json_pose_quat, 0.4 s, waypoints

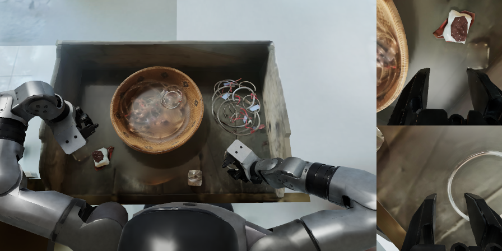R 161 -131 18, 14 39 -91, 75 -64 -16, 29. L 219 279 128, -12 -8 -99, -56 83 0, 38. Camera 74 -1 665, 32 2 -95, 5 -100 0
{"right": {"position": [0.161, -0.131, 0.018], "rotation": [0.153, -0.893, -0.396, -0.148], "gripper": 0.029}, "left": {"position": [0.219, 0.279, 0.128], "rotation": [0.069, 0.291, -0.954, 0.020], "gripper": 0.038}}

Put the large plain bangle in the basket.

{"right": {"position": [0.163, -0.128, 0.014], "rotation": [0.157, -0.891, -0.398, -0.152], "gripper": 0.028}, "left": {"gripper": 0.039}}
